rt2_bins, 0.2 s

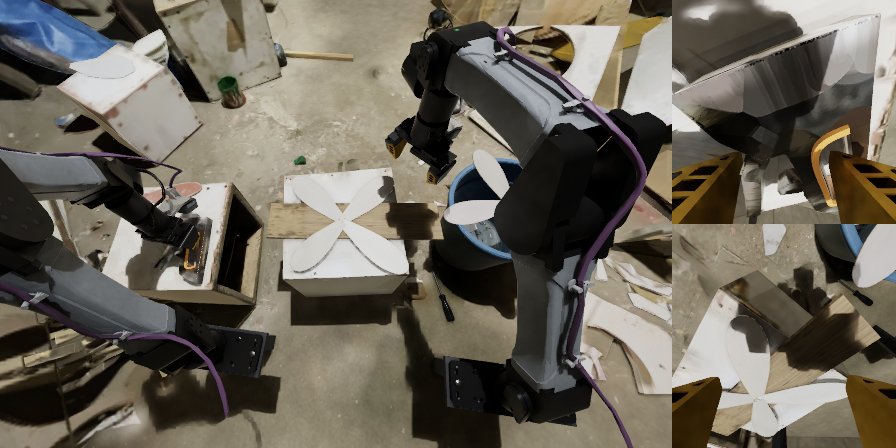R 418 -103 126, -6 3 -100, -65 -76 2, 85. L 223 457 15, -13 -9 -99, -12 -99 10, 59. Camera 59 0 600, 39 11 -92, 12 -99 -6

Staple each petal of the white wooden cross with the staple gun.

0 128 128 128 128 128 128 18 128 126 128 126 128 128 203
